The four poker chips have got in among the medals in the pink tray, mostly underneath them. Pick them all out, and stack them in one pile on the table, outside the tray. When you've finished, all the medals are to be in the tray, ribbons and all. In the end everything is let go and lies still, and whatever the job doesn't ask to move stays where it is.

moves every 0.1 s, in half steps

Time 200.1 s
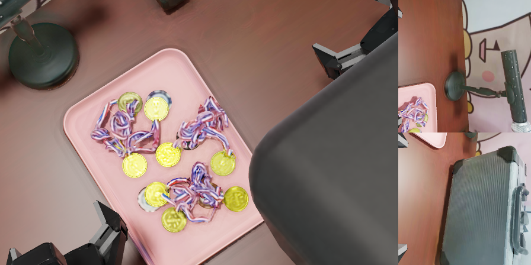C580 R543699330440558555568501573107e630637240 L453697263459556572586498550107e519638154

L505502504490512502500
L511502506483522504500
L511494515482530506500e408506473
L513496516479532506500e398508479
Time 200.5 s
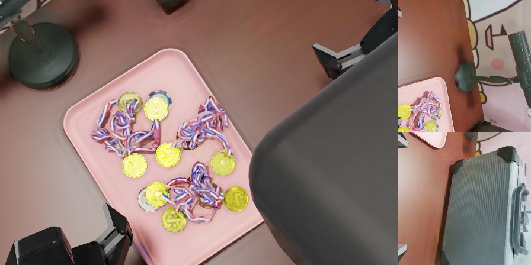C580 R543699330440558555568501573107e630637240 L456698263469564570593505537107e509639152

L510494516480532509500
L512494517481532508500
L513496516479532506500
L512494517480532509500
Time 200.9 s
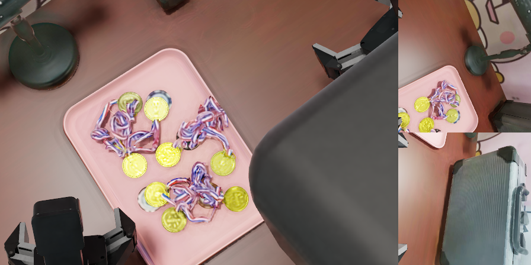C580 R543699330440558555568501573107e630637240 L459699265481574564598513514107e491642152

L510492519480532509500
L512494517481532508500
L510492519481532508500
L512494517481532508500
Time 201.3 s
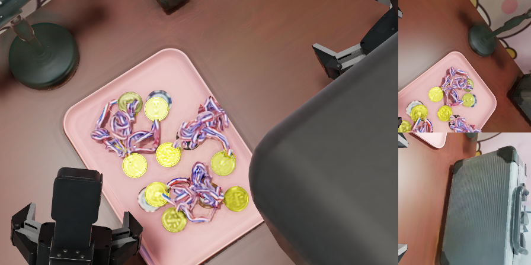C580 R543699330440558555568501573107e630637240 L462700266491583554598517490107e472644159

L509492520481532508500
L509494518481532508500
L506492521481532508500
L506494518480532509500
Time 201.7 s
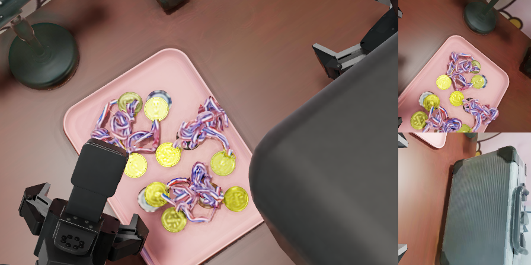C580 R543699330440558555568501573107e630637240 L465700268499591541593516466107e454643172

L502496520481532510500
L505496519480532509500
L502496517480532509500
L492492519479530513500
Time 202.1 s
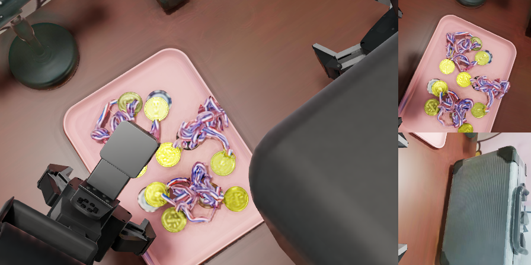C580 R543699330440558555568501573107e630637240 L470701269506596527582511443107e437636189

L487488525479528516500e410412641
L488488527477530515500e431416640
L483484527487522513500e456436598
L484488526491520511500
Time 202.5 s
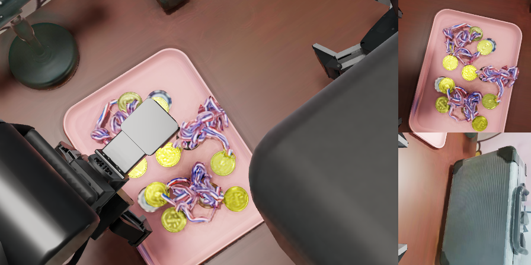C580 R543699330440558555568501573107e630637240 L469700271503599514571507430107e426625210

L499496514486524507500
L504498511488520505500
L503498513488520505500
L505500512482524506500e495444584
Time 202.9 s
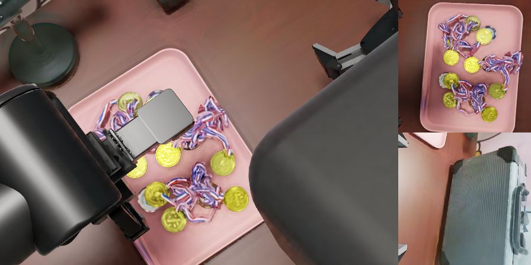C580 R543699330440558555568501573107e630637240 L471701272502600502559500420107e425619221

L503498513489518507500e497446567
L491494514499506504500
L493498505
hold
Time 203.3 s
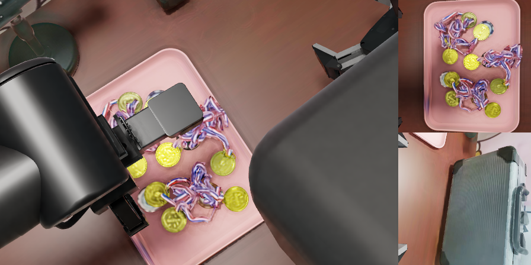C580 R543699330440558555568501573107e630637240 L471700274501600500555499417107e424613228

hold
hold
hold
L505518497500508500460
L512536495500516500460
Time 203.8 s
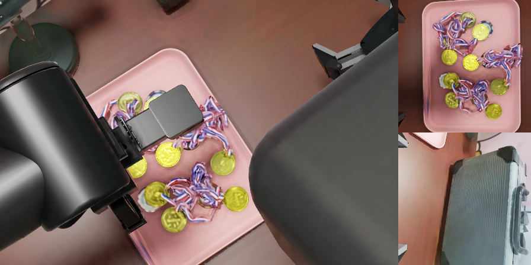C580 R543699330440558555568501573107e630637240 L471703274501600500552500415089e424612229

L517552488499522502460
L519558487499524502468
L513536487497516500481e507488529
L510532490497514500490e507488529
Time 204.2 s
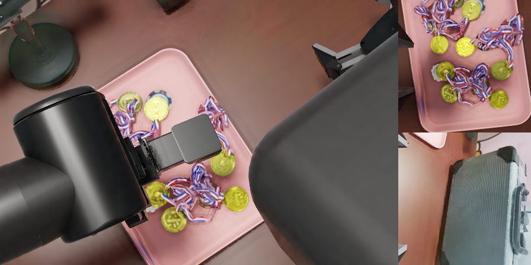C580 R543699330440558555568501573107e630637240 L474712272501600500541499409049e426612233

L506532502502516501500
L512536492499516502500
L508522494499510502500
L509518495500508500500
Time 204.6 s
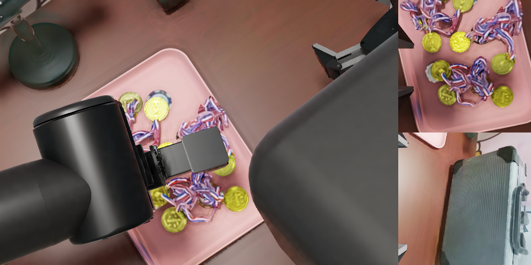C580 R543699330440558555568501573107e630637240 L476717272499600500533500406048e427612237

L509520495500508500500
L508520494498508499500
L508516496498506499500
L505514497500506500500
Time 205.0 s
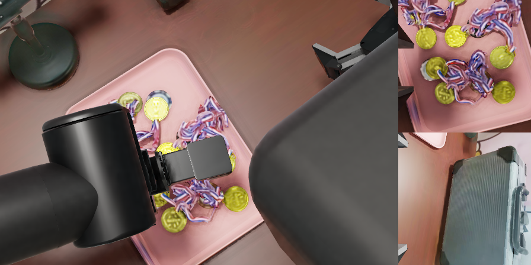C580 R543699330440558555568501573107e630637240 L477720271500600500528500404048e428612238

L507508498
L507510495
L507512498500504500500
L507512498
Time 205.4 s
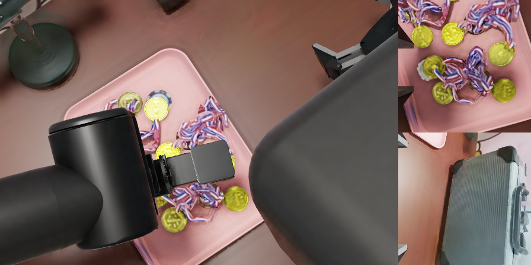C580 R543699330440558555568501573107e630637240 L477722271500600500526500404048e429613239

L505506497
L504504498
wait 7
L500522500500502500500
L500544500
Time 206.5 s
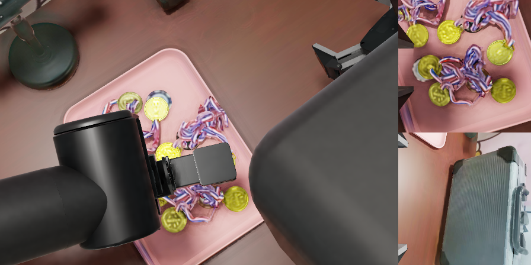C580 R543699330440558555568501573107e630637240 L478726271500600501525501403048e430615240

L501556496
L503556497
L503534497498500499479
L501512496498500499479
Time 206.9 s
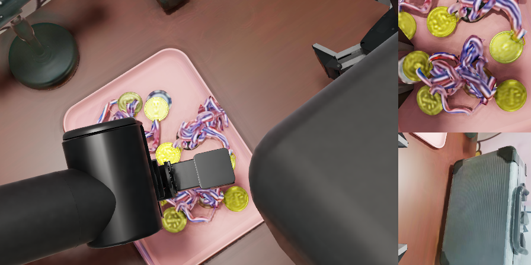C580 R543699330440558555568501573107e630637240 L478734271500600500525500403040e432620241

L500500497500500500486
L498500499500500500490
L498500499500500500490
L498500499500500500490
L490490497
L478478495
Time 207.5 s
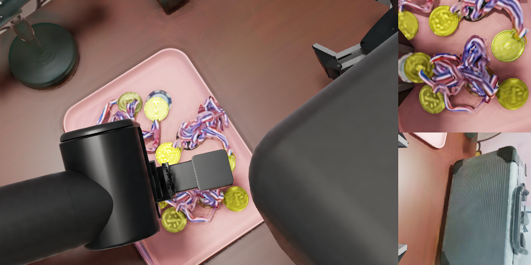C580 R543699330440558555568501573107e630637240 L477733270500600500525500403038e431618240

L463478495
L451486496
L464492496
L467482496
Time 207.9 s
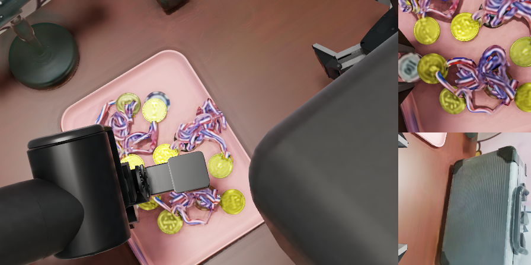C580 R543699330440558555568501573107e630637240 L470730269500600500525500403038e427613237

L465472495
L468460497
L479452501
L490468502
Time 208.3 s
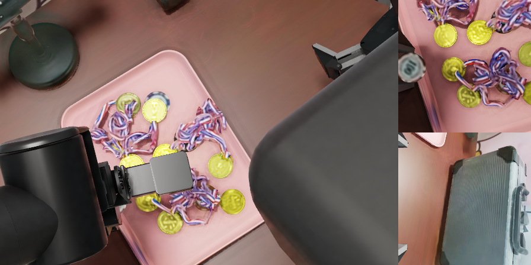C580 R543699330440558555568501573107e630637240 L465724268500600500525500403038e424607233

L495486503e496496489
hold
L503498500
hold
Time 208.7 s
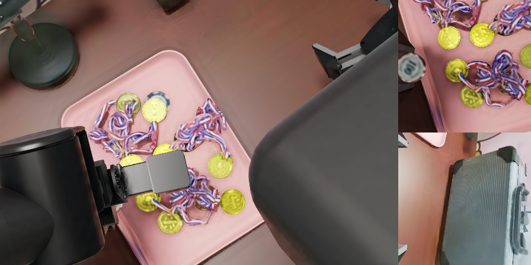C580 R543699330440558555568501573107e630637240 L464723268500600500525500403038e424606232

hold
L486498491500496500490
L468498482500490500490
L452502473499484502490
L446504471499484502490
